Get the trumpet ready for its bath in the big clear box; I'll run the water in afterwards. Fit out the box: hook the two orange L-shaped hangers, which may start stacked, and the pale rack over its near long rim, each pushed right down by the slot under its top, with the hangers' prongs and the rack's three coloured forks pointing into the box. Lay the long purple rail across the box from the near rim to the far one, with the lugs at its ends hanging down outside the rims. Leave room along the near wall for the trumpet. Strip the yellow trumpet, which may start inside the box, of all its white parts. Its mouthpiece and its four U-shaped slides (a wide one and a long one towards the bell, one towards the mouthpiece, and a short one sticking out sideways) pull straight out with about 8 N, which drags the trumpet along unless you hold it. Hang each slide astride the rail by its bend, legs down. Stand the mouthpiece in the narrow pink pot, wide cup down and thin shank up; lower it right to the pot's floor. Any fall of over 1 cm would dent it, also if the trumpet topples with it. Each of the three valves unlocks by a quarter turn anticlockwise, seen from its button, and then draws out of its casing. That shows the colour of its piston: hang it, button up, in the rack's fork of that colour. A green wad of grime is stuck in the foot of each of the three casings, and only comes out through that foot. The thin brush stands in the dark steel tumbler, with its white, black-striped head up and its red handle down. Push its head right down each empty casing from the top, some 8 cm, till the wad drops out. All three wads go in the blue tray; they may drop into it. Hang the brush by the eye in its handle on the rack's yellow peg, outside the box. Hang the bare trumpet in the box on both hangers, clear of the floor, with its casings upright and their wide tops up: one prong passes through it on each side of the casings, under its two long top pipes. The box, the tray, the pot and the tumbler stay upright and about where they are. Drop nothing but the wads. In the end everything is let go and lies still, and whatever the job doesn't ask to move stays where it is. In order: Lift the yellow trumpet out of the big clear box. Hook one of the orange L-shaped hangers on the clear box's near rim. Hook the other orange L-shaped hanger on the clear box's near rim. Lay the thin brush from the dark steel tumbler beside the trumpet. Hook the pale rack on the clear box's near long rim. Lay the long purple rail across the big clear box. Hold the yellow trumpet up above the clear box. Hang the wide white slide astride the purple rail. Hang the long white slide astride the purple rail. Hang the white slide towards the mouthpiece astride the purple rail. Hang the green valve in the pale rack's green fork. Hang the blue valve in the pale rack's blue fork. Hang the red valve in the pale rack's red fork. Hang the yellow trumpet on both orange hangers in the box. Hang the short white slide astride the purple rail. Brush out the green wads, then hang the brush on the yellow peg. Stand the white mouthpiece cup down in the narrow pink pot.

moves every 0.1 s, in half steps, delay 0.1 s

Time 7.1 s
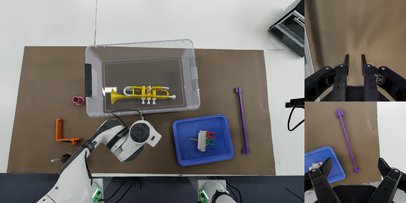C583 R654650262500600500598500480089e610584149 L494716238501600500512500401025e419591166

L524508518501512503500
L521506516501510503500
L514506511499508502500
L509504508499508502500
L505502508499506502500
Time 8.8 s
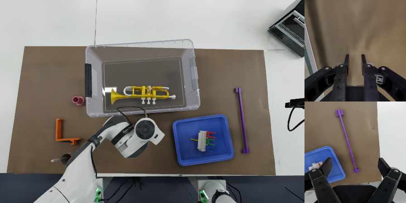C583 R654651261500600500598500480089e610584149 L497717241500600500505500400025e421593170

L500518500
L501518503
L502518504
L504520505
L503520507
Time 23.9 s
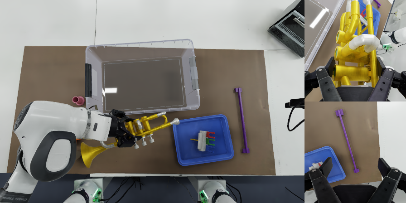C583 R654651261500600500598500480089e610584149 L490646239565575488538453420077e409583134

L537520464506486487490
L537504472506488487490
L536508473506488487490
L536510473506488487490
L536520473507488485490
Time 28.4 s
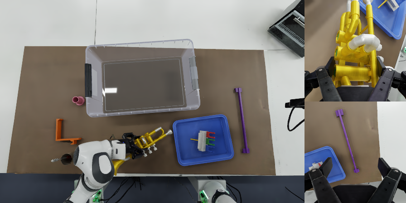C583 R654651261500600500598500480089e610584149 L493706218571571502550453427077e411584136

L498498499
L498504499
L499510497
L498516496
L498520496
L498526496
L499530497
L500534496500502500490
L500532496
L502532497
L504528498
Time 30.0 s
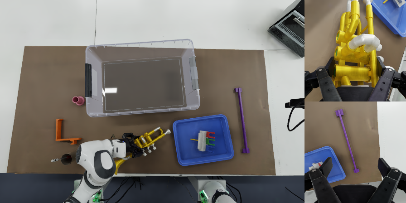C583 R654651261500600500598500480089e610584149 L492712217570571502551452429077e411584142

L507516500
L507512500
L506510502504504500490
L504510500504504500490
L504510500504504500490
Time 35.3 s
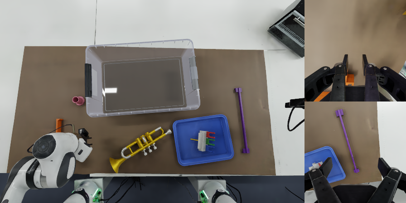C583 R654651261500600500598500480089e610584149 L417703221496600491518492402030e414586118

L441494507511514519500
L449494505511510516500
L453492506511510516500
L455492507511510516500
L460492507510510514500
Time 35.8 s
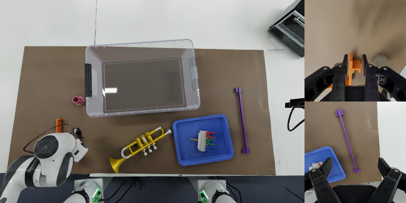C583 R654651261500600500598500480089e610584149 L406704221484598493510494401030e415586119

L467492507511508512500
L472490506511506509500
L475490505511506509500
L475488505509506508500
L475488505509506508500
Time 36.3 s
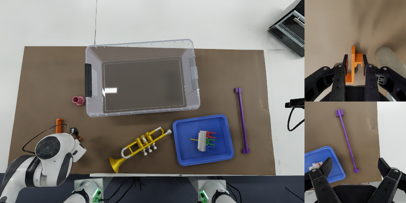C583 R654651261500600500598500480089e610584149 L400706222478597494507496400030e416586119

L477488506510506507500
L484488506510504507500
L490488505509504504500
L495486504509502504500
L497486505509502504500
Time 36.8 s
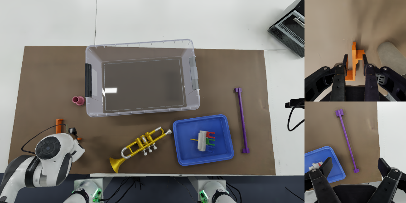C583 R654651261500600500598500480089e610584149 L397706222475597495505496400030e416586119

L497484505509502504500
L497484505509502504500
L494486501508500503500
L496488500506500502500
L497492498
hold
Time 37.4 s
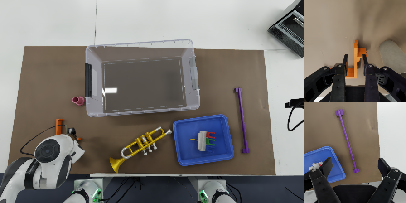C583 R654651261500600500598500480089e610584149 L397704223474596499504500400030e417587117

hold
L506504502
L506504502
L506504502
L506504502
L506504502
L506504502
L506504502
L506504502
L506504502
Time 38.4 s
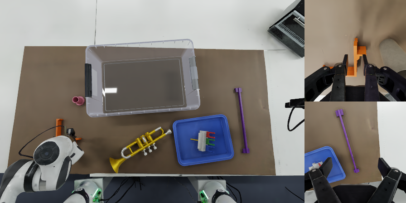C583 R654651261500600500598500480089e610584149 L396704222473596500504501400030e418587115

L506504502
L504504500
L503504502
L503502502
L503502502
L502500504
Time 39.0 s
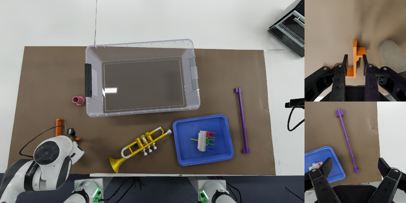C583 R654651261500600500598500480089e610584149 L396704222474597499504500400030e418587116

L502498504
L502496504
L501496503
hold
hold
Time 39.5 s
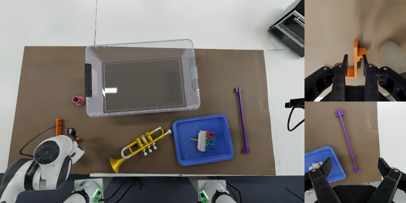C583 R654651261500600500598500480089e610584149 L397704223474597499504500400030e417587116

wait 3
L497518505500496500500
L493534510500494500500
L493534510500492500500
L487540509501492503500
L482540505501494503500
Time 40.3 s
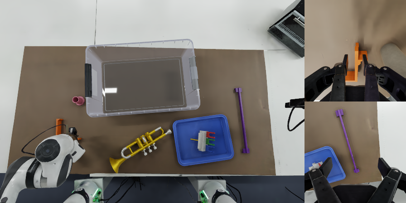C583 R654651261500600500598500480089e610584149 L398707223476597498505500400030e416586119

L478536505501496506500
L477526502502496508500
L477522499502496508500
L477520499503496509500
L477520499503498509500
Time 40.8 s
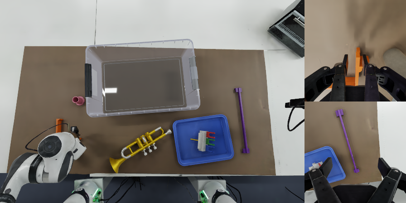C583 R654651261500600500598500480089e610584149 L397712224478597497506498400030e414585125

L477524499503498509500
L478524498503498509500
L478520498503496507500
L479514499503496507500
L481510500503496507500
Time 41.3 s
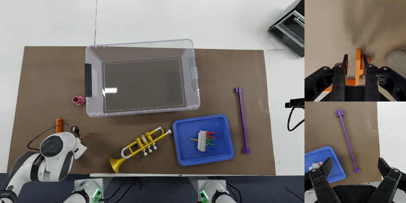C583 R654651261500600500598500480089e610584149 L396715224478597497506499400030e414584127

L481506500503498509500
L481504500503498509500
L482504498503498509500
L487504499503498507500
L489502498502498504470
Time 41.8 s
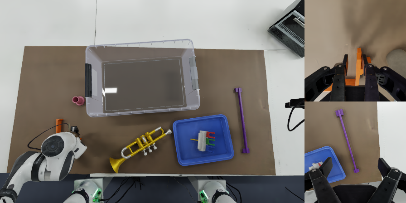C583 R654651261500600500598500480089e610584149 L395716224475597498507499400030e414584128

L494500498501500503470
L496498500502500501471
L498498499502500501487
L500498500500500500492
L500498500500500500492
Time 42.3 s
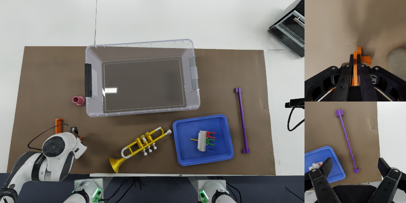C583 R654651261500600500598500480089e610584149 L394717224474597498507500400008e415585128

L500498500500500500492
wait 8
L500468500
L500440500
L501410498
L507390497
L532380516501504491493
L557378534501504479493
L578380553500506471493
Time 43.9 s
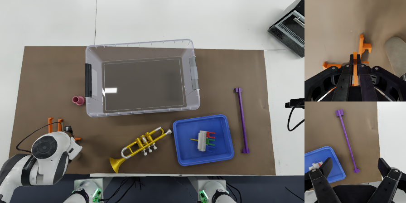C583 R654651261500600500598500480089e610584149 L393702227473596499510502400008e416586121

L590384563498506466493
L599388571498506463493
L604394574497506460493
L612402577494506458493
L614410581492508457493
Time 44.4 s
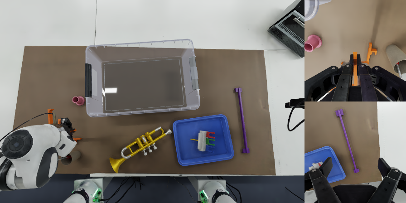C583 R654651261500600500598500480089e610584149 L407680238488599504510505401008e414586119

L621414582493508455493
L624416585493510452493
L629420581493510452493
L632420580493510452493
L624432570493510455493
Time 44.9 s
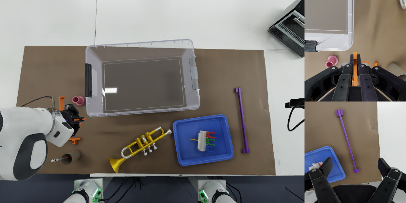C583 R654651261500600500598500480089e610584149 L426663252510599505511504401008e410584129

L615442562494508458493
L607450552494506461493
L582464536495506471493
L582466531495506471493
L589466531493506470493
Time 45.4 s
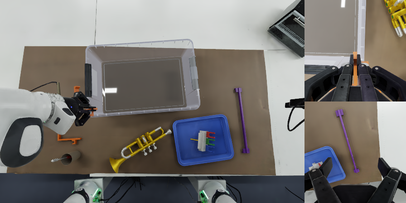C583 R654651261500600500598500480089e610584149 L442653261528596506509504400008e407583138

L600462536494504465493
L583470530494504472493
L589474531495504471493
L597474534495504468493
L609472537497504465493
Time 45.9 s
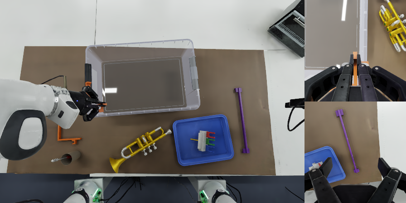C583 R654651261500600500598500480089e610584149 L456648266542590505509502400008e406583144

L590478534498504470493
L595484533498502470493
L603484533499502468493
L614484533499502464493
L593486529500504471493
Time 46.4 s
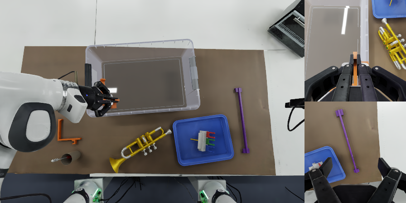C583 R654651261500600500598500480089e610584149 L469645270554584506509501400008e405584149

L594492527501504469493
L600494526502504468493
L613496528502506463493
L593498522502506471493
L594504520502506471493
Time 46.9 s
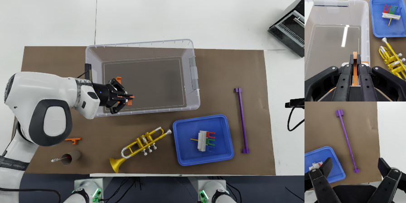C583 R654651261500600500598500480089e610584149 L484644272566575507510500401008e406585153

L597504520503506469493
L610506518504506464493
L590508515504506472493
L591514514504506472493
L592518512505504470493
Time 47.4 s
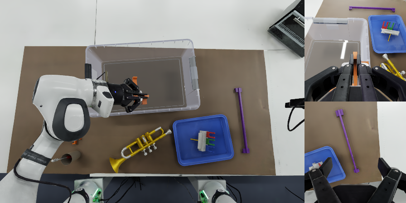C583 R654651261500600500598500480089e610584149 L498646273576565506509499400008e407586158

L603520509504504467493
L586520508503504473493
L585526505503504473493
L588528504504502472493
L598532503505502470493
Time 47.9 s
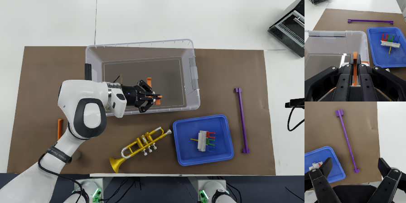C583 R654651261500600500598500480089e610584149 L512649273584554506508499400008e409588164

L582528503504502476493
L581534500504502476493
L585534500505502474493
L590534501506502473493
L580530502504500476493
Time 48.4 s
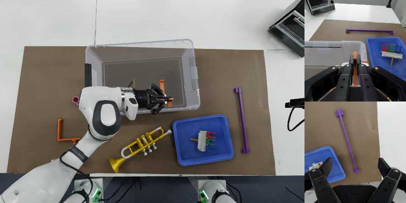C583 R654651261500600500598500480089e610584149 L526655271590543506508499400008e411591170

L573528504504500479493
L564522508504500479493
L558518509503500481493
L556516510504500483493
L550512511504500483493
